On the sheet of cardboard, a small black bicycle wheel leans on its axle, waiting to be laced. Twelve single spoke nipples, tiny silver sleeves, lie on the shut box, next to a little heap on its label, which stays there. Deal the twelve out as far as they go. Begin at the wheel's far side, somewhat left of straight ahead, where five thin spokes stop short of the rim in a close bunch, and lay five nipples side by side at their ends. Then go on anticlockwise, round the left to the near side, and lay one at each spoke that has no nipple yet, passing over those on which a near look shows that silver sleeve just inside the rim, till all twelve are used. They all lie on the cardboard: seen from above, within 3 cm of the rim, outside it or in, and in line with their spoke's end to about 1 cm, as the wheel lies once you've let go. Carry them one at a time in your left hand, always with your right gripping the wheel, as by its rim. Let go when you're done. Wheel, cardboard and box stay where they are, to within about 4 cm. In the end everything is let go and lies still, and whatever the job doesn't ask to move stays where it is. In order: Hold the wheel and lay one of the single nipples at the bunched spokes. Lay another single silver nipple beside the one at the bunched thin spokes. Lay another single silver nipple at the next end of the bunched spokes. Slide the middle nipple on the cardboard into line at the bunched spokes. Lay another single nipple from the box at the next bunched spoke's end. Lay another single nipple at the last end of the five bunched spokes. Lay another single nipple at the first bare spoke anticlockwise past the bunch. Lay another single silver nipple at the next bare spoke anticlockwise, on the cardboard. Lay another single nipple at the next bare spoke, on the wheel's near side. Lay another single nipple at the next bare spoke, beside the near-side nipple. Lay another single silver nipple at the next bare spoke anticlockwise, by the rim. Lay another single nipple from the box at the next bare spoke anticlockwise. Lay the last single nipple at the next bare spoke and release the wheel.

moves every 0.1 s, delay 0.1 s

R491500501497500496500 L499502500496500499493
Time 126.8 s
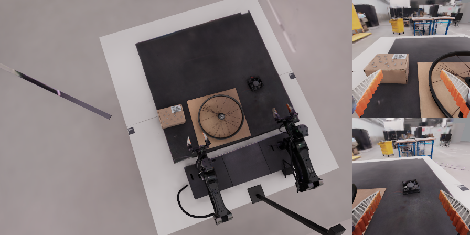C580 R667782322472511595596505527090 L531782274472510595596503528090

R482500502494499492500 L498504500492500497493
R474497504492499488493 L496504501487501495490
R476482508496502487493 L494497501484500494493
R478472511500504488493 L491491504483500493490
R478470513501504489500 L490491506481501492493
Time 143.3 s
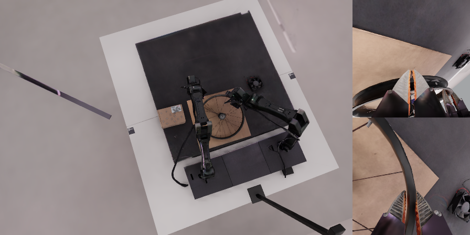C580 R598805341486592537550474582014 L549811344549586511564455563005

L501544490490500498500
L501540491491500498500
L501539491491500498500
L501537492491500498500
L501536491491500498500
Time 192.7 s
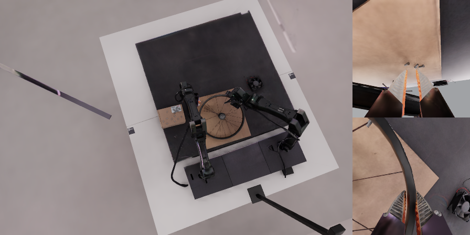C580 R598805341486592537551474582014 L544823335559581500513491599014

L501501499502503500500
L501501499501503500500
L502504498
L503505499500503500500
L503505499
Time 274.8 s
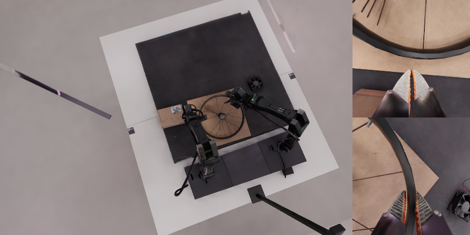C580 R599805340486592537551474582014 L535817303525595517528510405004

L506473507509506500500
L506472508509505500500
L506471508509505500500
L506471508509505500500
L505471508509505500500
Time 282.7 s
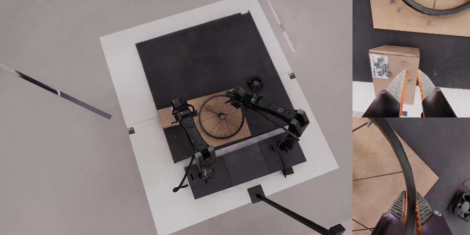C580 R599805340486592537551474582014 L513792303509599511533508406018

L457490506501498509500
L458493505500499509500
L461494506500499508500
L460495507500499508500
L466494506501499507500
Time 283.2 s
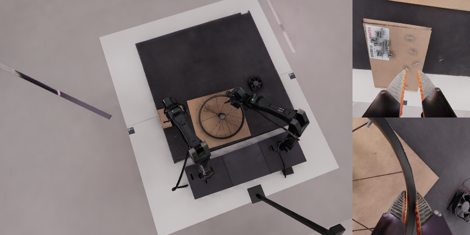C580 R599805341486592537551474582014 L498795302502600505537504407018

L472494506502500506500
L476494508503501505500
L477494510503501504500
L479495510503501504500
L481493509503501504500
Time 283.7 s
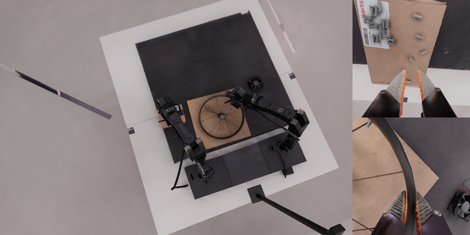C580 R599805341486592537551474582014 L491799303500600501537501407018

L484493508504501504500
L484492509504500504500
L484493510505500504500
L484494511505500504500
L485492510505500504500
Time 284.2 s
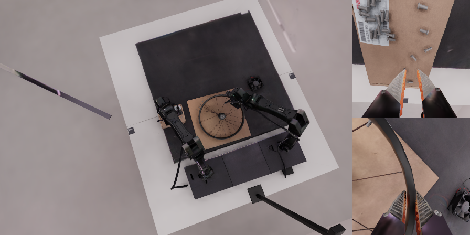C580 R599805341486592537551474582014 L489801303501600500537499407018

L486490511506500504500
L486487511506500504500
L487486511506500505500
L488487511506500504500
L489488509505500504500
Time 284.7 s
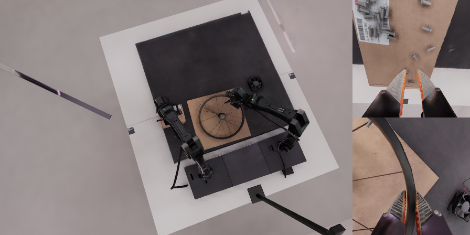C580 R599805341486592537551474582014 L488802303500600500537500407018

L490489508505500504500
L493494505503500503500
L496497503
L497497504
L497497504
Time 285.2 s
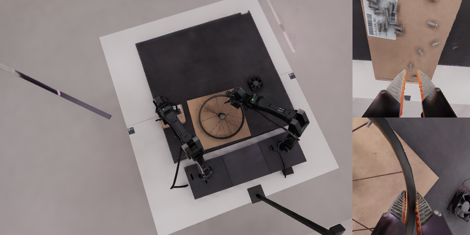C580 R599805341486592537551474582014 L486800304498600502537503407018

L498497504
L499498502
hold
hold
hold
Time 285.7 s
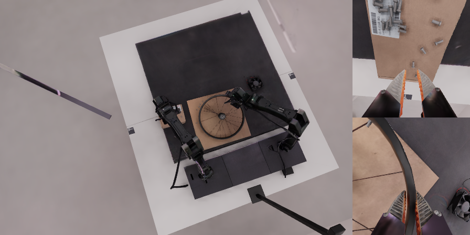C580 R599805341486592537551474582014 L485799305497600504537505407018

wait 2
L500504499499500499500
L500509499498500498500
L500514498497500497500
L500517498497500497500
L500518498496500497500
L500518498496500497500
L500519497496500497500
L500516497497500497500
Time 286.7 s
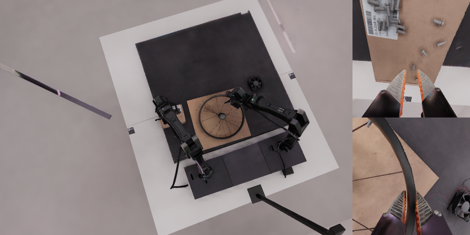C580 R599805341486592537551474582014 L485802305498600502537502407018

L500515497497500497495
L501516497497500497495
L501516497496500497500
L502516497496500497500
L502514497497500497500
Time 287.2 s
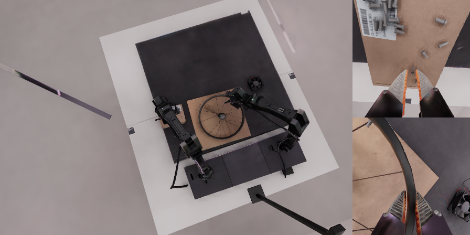C580 R599805341486592537551474582014 L485804305499600501537501407014

L502511497497500497500
L502510497498500498500
L502510497498500498500
L502510497498500498500
L502510497497500497500
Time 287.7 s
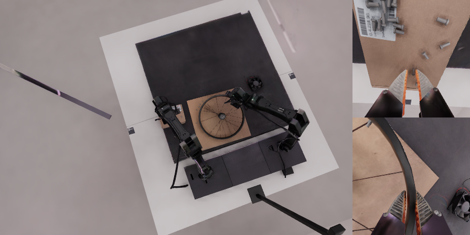C580 R599805341486592537551474582014 L485805305499600500537501407014

L502509496497500497500
L502506497
L502505497
L502505497
L502505497
L502505497
L502504497
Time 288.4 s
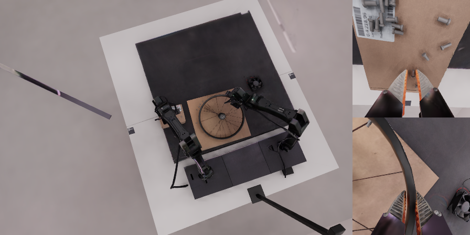C580 R599805341486592537551474582014 L485806305500600499537499407014

L502504497
L501504497
L502504497
L501504497
L502504497
L502504497
L502504497499500499495
L502504497499500499495
L502504496498500499495
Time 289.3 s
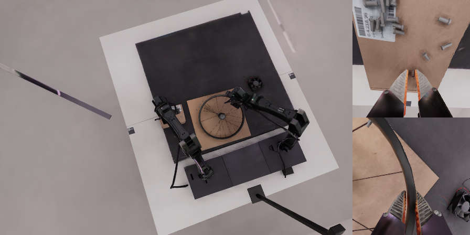C580 R599805341486592537551474582014 L485806305500600500537499407010

L502504496
L502504497
L502504497
L503504497
L502504497
L501490499502500502500
L500476500505500504500
L507461499509498505495
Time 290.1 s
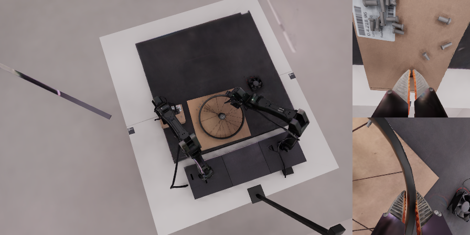C580 R599805341486592537551474582014 L485806305501600500537499407005

L514446499513497506495
L525439496517494506500
L530433500522492507500
L537439502526490506500
L540448506528489504506
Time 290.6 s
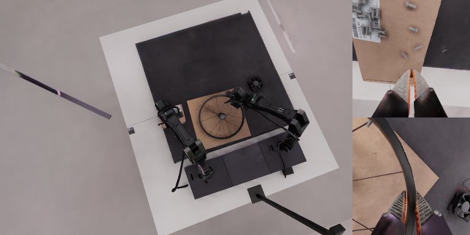C580 R599805341486592537551474582014 L492798298500600504541504409004

L532459512524491503500
L531465513525491502500
L533470511526490501500
L534471507524491501500
L535469509526491500500
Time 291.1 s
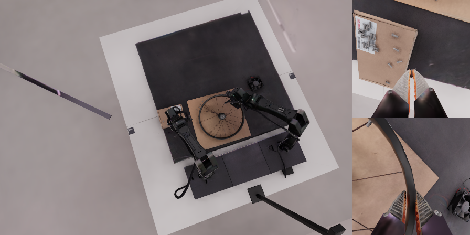C580 R599805341486592537551474582014 L506795292500599517551514415005

L534471510528490500500
L533476508526490498500
L535478508526490497500
L535480511527490496500
L534482510526491496500
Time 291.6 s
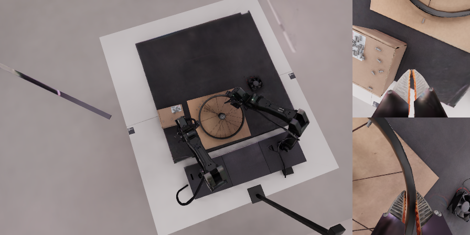C580 R599805341486592537551474582014 L519796286502595530560522423005

L534484510526490494500
L533486511526489492500
L531487511525490492500
L531489512524490491500
L531491513523490490500
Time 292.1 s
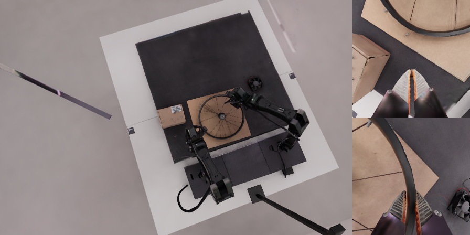C580 R599805341486592537551474582014 L533803279507591540571524433005

L528491514522491490500
L528494514520491489500
L527496515519490488500
L524493516518491489500
L523495515516491489500
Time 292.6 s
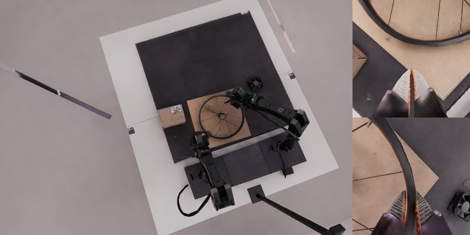C580 R599805341486592537551474582014 L544813274513588545580517442005

L521494517515492490500
L519493517514493492500
L516492518512495493500
L513490519511496495500
L511492517509496496500
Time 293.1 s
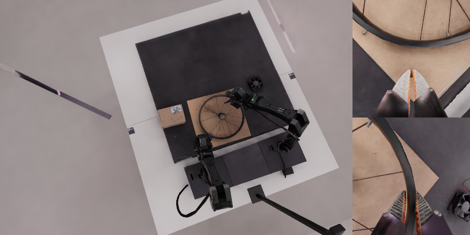C580 R599805341486592537551474582014 L551821270518588544585509449005

L510491516509497497500
L507490516509498498500
L505489517509498499500
L504489516509499499500
L505490515508499500500
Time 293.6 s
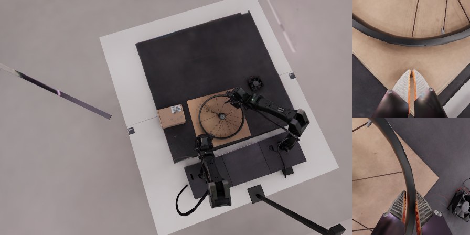C580 R599805341486592537551474582014 L553824269520589540586503450005

L504490515508500500500
L504490515508500500500
L503488516509499500500
L502486518511499501500
L502485519511499501500
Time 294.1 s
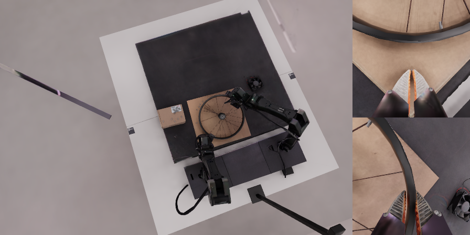C580 R599805341486592537551474582014 L554826267522591536586500449005

L502485519511499501500
L501484519511499501500
L501484519511499501500
L500485518511499501500
L500487516509499500500
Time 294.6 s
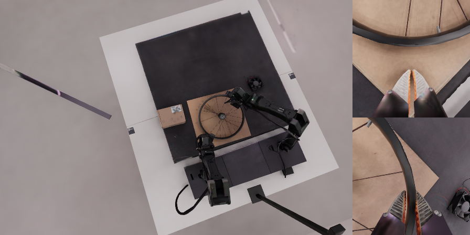C580 R599805341486592537551474582014 L555825268522590539586501449005

L500492510506499500500
L500497505
L500498502
hold
hold
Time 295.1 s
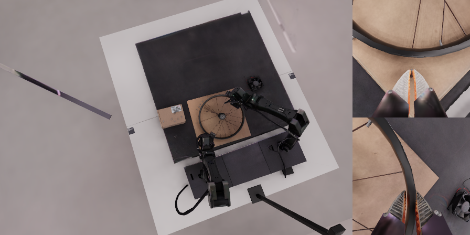C580 R599805341486592537551474582014 L555822272521587545586505450005

hold
hold
L500501498
L500501498
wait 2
L502497503500502500500
L503493507501503500500
L503493507501503500500
L503493507
L502494507
L501494507
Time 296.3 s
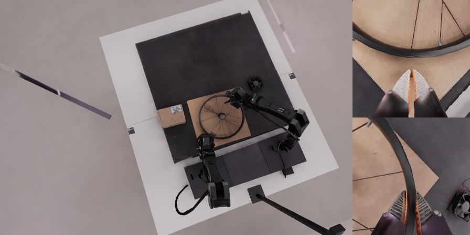C580 R599805341486592537551474582014 L556822272521587545586505449005

L501494507
L501494507
L501495506
L500498502
hold
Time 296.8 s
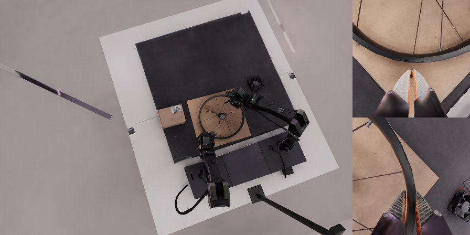C580 R599805341486592537551474582014 L556820274521586547586506449005

hold
hold
hold
hold
hold
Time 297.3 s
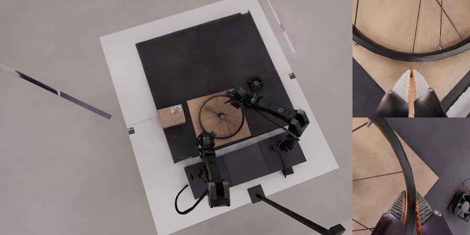C580 R599805341486592537551474582014 L556821274521586545585506448005

L501504501497500500500
L501508501494500499500
L501508501495500499500
L501507500495500499500
L501507500496500499500
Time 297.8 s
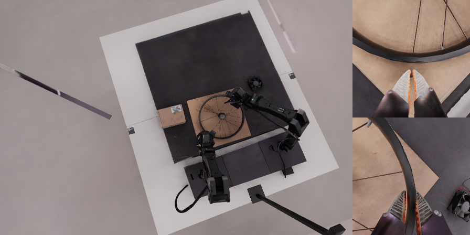C580 R599805341486592537551474582014 L556823274522589541585503448005

L501506501496500499500
L501506500496500499500
L501506500497500499500
L501506500497500499500
L501507499496500499500
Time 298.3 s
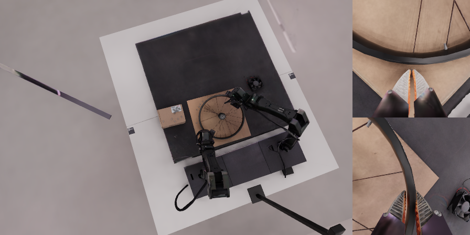C580 R599805341486592537551474582014 L556825274522591535585499448005

L501504501
L501502501
L501502501
L501502501
L501502501
L501502501
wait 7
L501502501501500500514
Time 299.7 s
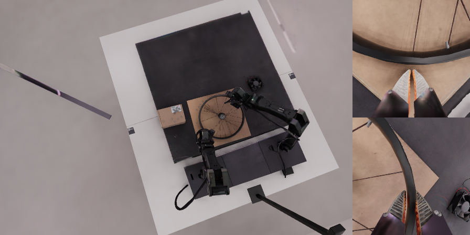C580 R599805341486592537551474582014 L556826274523592532585497448005

L501502501501500500508
L500501502
L497502503
L498502503
L498502503
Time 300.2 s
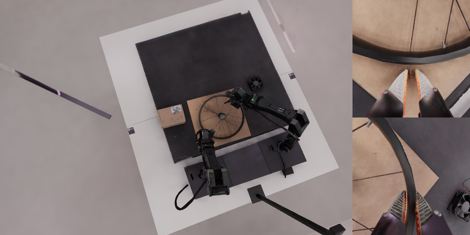C580 R599805341486592537551474582014 L557826273525592532585495447013

L498502503
L496495500504499502507
L494488498507498502507
L491480493507498502505
L490476485504499502500
L487486472493498502500
L486494464485497501500
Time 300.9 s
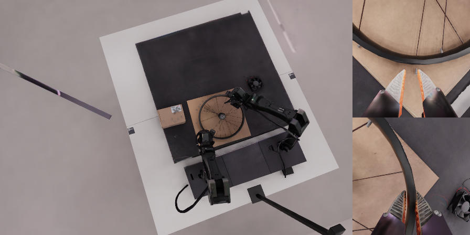C580 R599805341486592537551474582014 L554818274522588541585503448019

L477487476484495503500
L468477490486493506500
L460470502487493509500
L456471504484494510500
L452474504482495510500
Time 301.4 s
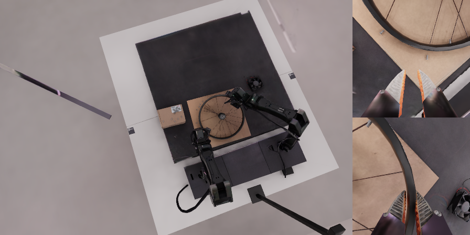C580 R599805341486592537551474582014 L544809275515593532589501454019

L450475505482496509500
L454479504484498508500
L459483501485499507500
L464486500486500506500
L464488502487501506500
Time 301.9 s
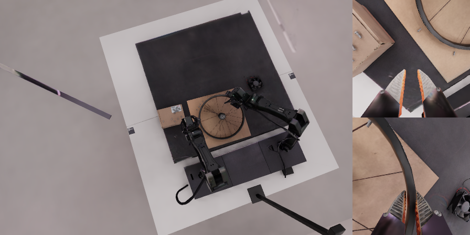C580 R599805341486592537551474582014 L525797285504598521591505458019

L464490504489501505500
L464491504489501505500
L464494506490501504500
L464496508491502504500
L468499506491502503500
